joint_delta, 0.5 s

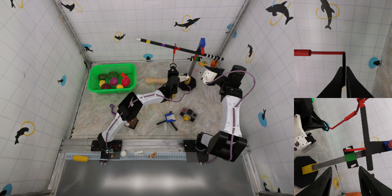R joints -20 66 61 -18 -49 -77, 357 -299 328, 83 49 -26, 45 -32 84, 37. L joints -56 137 106 32 -50 88, 468 -145 230, 100 -9 2, 2 -5 -100, 4. Camera -177 1 945, 50 4 -87, 1 -100 -4

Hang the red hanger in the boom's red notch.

R500500500500500500499 L493514505487502508496
